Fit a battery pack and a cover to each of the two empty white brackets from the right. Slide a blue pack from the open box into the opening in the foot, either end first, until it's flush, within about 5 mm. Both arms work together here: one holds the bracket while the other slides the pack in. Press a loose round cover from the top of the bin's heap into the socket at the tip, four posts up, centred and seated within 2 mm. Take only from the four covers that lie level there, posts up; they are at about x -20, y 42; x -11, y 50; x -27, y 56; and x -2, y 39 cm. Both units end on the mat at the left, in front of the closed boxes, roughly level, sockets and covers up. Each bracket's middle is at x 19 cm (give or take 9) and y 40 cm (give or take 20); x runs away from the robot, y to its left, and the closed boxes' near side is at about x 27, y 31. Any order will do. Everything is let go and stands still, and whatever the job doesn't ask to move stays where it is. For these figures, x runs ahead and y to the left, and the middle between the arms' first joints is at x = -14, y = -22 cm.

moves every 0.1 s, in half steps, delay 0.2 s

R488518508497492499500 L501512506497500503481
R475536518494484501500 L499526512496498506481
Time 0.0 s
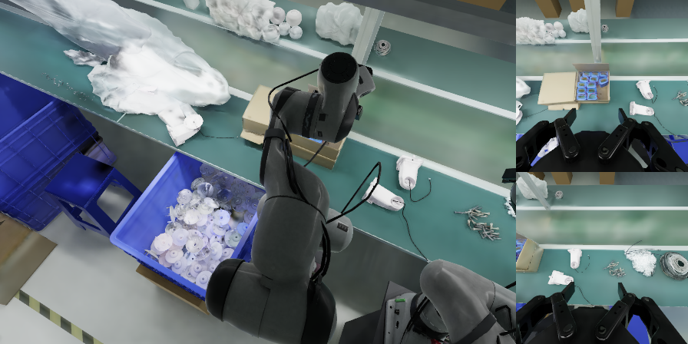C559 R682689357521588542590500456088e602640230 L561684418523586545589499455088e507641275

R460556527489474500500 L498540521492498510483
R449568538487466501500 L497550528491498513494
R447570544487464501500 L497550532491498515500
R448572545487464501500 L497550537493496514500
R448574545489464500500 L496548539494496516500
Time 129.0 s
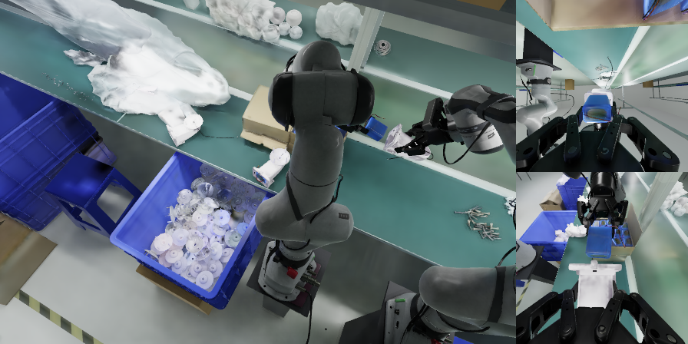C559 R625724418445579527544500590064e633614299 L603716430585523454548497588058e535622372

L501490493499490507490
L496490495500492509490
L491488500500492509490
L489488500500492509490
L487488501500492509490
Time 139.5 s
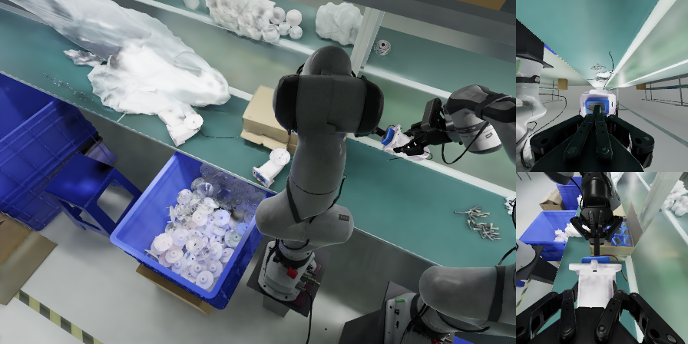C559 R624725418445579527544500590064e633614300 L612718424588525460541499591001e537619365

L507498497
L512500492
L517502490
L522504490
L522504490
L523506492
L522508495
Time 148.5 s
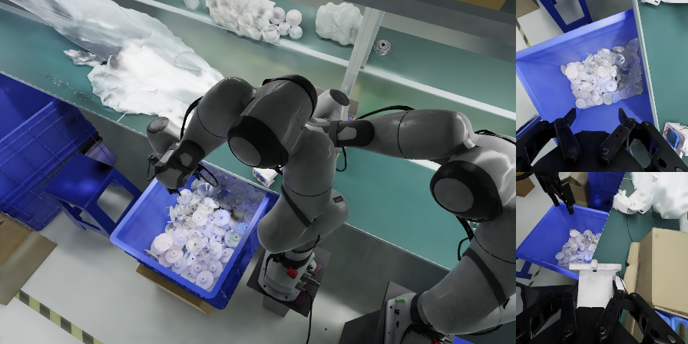C559 R518744421454589507515500599064e610632333 L435765392506600497570498571088e509619355

R433510537 L468590440501504506500
R434510539502496499490 L471592445
R433510537502496499490 L473600451
R431510538500494500490 L473604455
R433510537500494500490 L475606463
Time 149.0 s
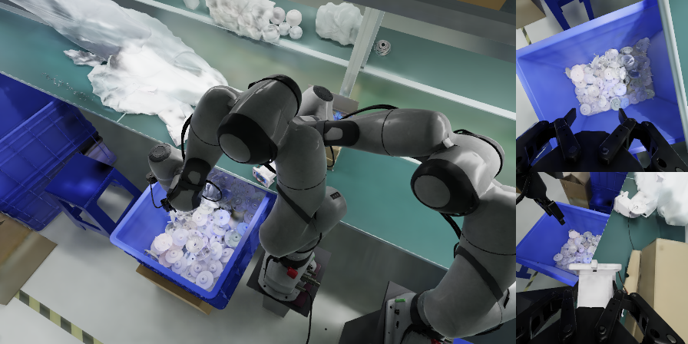C559 R508746425455589505512500599064e604639338 L431777381500600501571499570088e502623360

R432510540 L476610471
R433512541502496499490 L478614477
R432512540 L483616481
R434518539500496500490 L484620483
R436524538500496500490 L487622486
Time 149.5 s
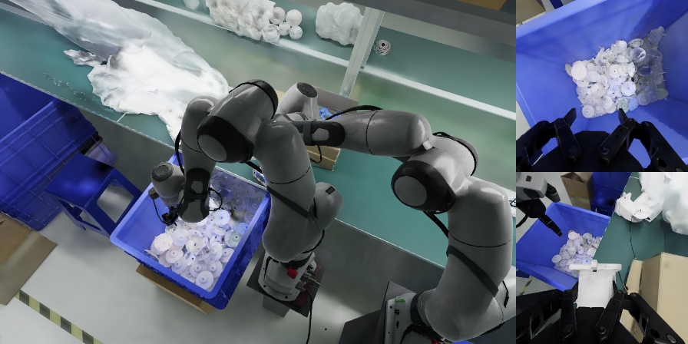C559 R497750429457590503508500600064e598649343 L429795373499600500572501570088e489633365

R439528539 L488622488
R445536538 L489624490
R449542537 L491626489
R454544534 L491624491
R459548532 L492626493
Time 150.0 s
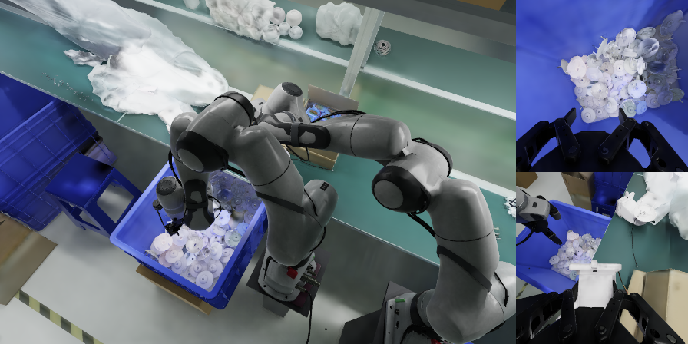C559 R489755432458591502506501600064e592658346 L428810370499600499572501569088e477645367

R463548530 L494628496
R469546527 L493622499
R474532525 L495600502
R478526525 L495590504
R480520524 L496580506
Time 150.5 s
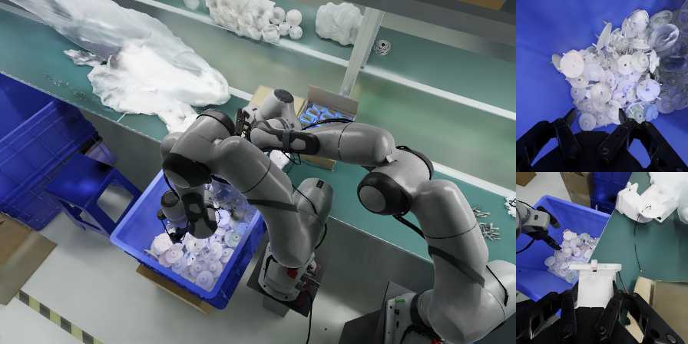C559 R484765434458591501506501600064e587669348 L428828367499600499572501569088e466659365

R481516522 L497574508
R483516521 L499568507
R484512518 L501562506
R486510517 L501556506
R488508517 L501552506
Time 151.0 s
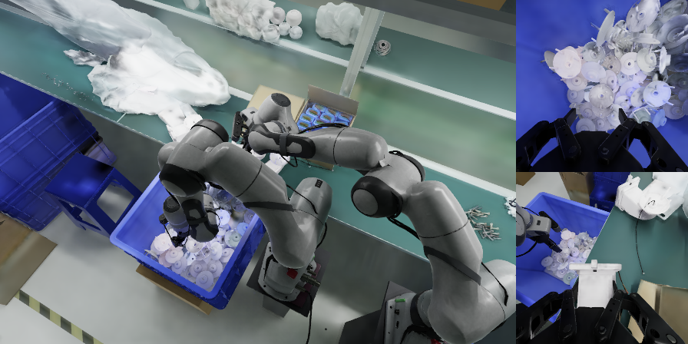C559 R482770436458591501506501600064e585676349 L427837367499600498572502570088e462669365

R488506517 L501550506
R488506517 L502548505
R490506516 L504548505
R491504515 L504542505
R491500515 L504536505
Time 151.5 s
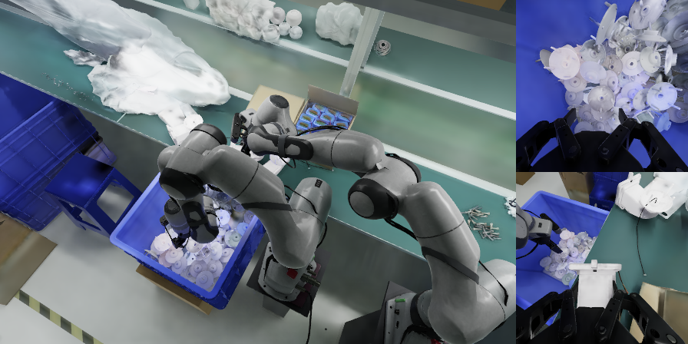C559 R481772436458591501506501600064e585679349 L427841367499600498572502570088e460673365

R493498514 L504532505
R493496514 L505528506
R495496513 L505528506
R494496511 L504524505
R496498506 L503518501
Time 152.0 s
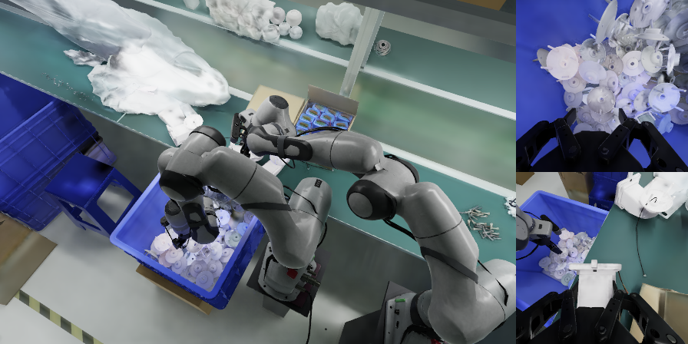C559 R480773437457590502506501600064e584680349 L427843367499600499572501570088e460675365

R497500503 L503510501
hold
hold
L501496502
L503496501
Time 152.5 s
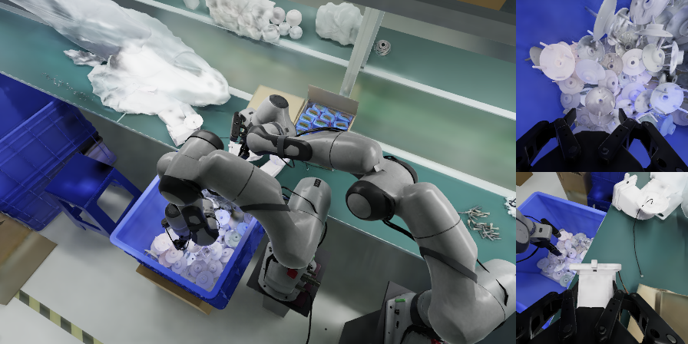C559 R480773438457590503507500600064e584682350 L427847367500600500572500569088e458678364

L503496501
L502496499
L502496499
L502496499
L502496499
L502496499
L502496499
L502494499
L500494500
L502496499
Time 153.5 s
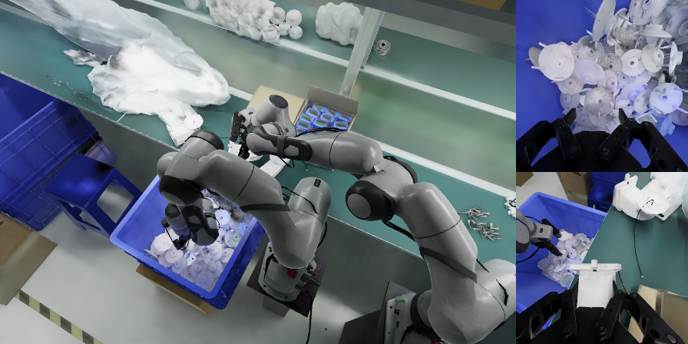C559 R480773438457590503507500600064e584682350 L427847368501600500572499569088e459677364

L501496497
L503498497
L503498497
L504500498
L504500498
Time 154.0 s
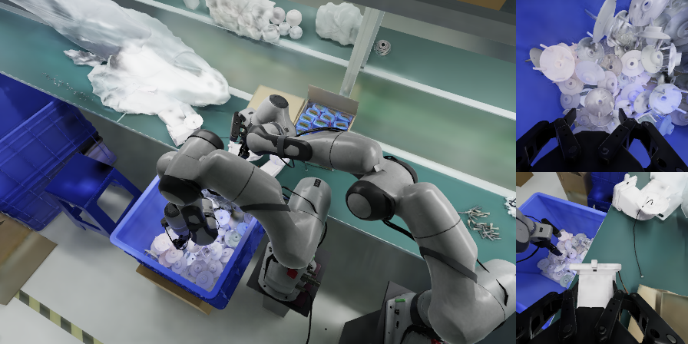C559 R480772438457590503507500600064e584682350 L427846368501600500572499569088e459677364

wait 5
R499506498 L498508501
R497512499 L498516501501502502500
R495518498 L496524502
R494522501 L496532502501504502500
R492520501 L496534502
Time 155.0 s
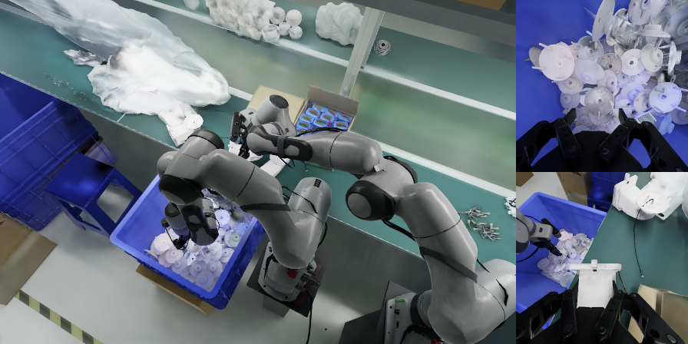C559 R480773438457590502507501600064e584682350 L427846368501600500573499569088e459677364

R491520504 L492540501
R490518507 L488544503
R491518509 L486546502
R489518509 L486548502
R489518509 L486548502
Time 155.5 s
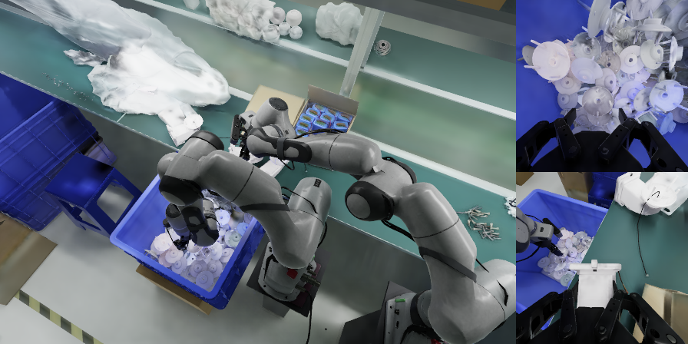C559 R480776437457590501506502600064e584683350 L428849368502600500574499567088e458679364

R487518510 L486548502
R487514510 L483540501
R487514510 L485540500
R486514508 L488538499
R486512508 L488536499
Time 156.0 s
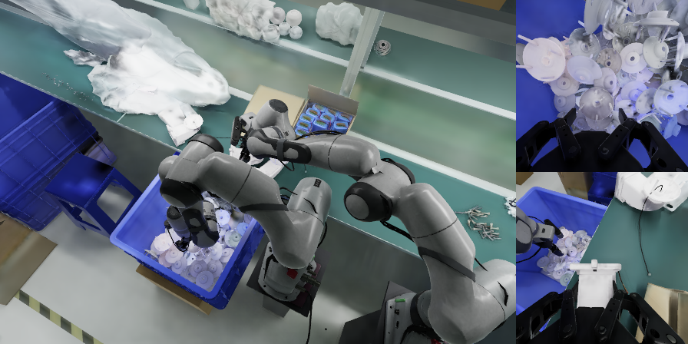C559 R481778437458591501507502600064e584685350 L429853368503600499574498567088e458683364

R486510508 L488532499
R486508508 L487528501501498506500
R486506508503498503516 L486524502501498506500
R486506508503498503516 L486522502501498506500
R487506506503498501516 L486522502501498506500
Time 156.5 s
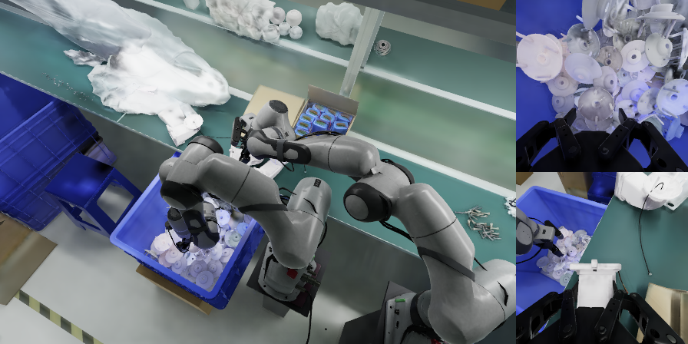C559 R481779437458591501507502600064e583686350 L429855367503600499574498567088e457685364

R491506504503498501511 L486522502501498506500
R498508501 L490522502
R504510498 L493516503
R506506499 L497510503
R506502499 L497502503
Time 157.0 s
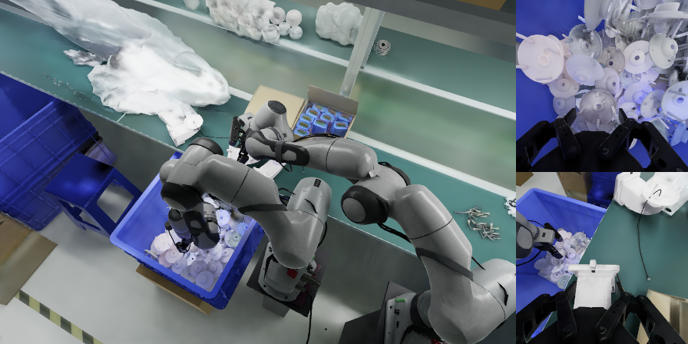C559 R478780438456590502506500600080e583689350 L428857367500600499574500567088e457687364

R506498499
R504498500 L498494501
R504498500 L500494500
R504498498 L502494499
R503498497 L504494500
